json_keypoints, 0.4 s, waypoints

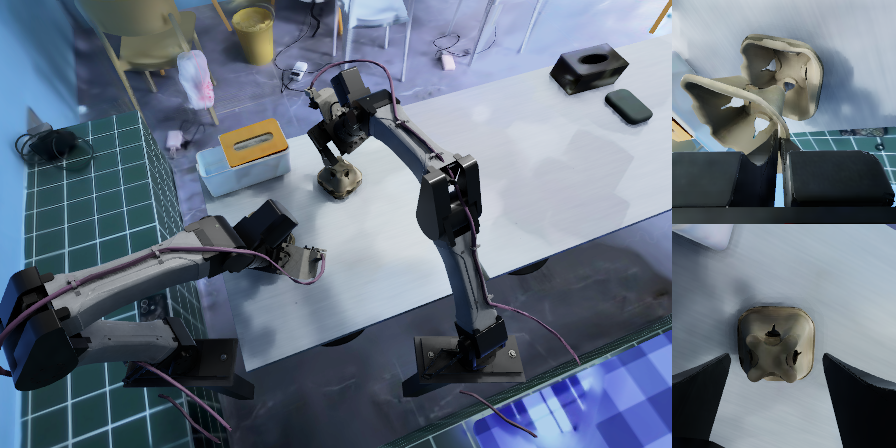R 485 -27 111, 38 40 -83, 71 -70 -1, 86. L 209 144 122, 41 -17 -90, -88 19 -44, 2. Camera -142 -7 858, 49 -2 -87, -1 -100 1
{"right": {"points": [438.9, -74.3, 211.4, 447.2, 10.8, 111.8, 522.9, -64.2, 111.0]}, "left": {"points": [159.1, 164.0, 229.9, 199.0, 146.0, 117.6, 218.3, 141.8, 127.3]}}

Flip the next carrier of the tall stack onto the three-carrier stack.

{"right": {"points": [424.4, -76.4, 172.8, 434.3, 6.7, 71.5, 509.5, -69.4, 72.9]}, "left": {"points": [159.8, 162.9, 197.9, 201.1, 144.8, 86.2, 218.5, 140.6, 95.1]}}
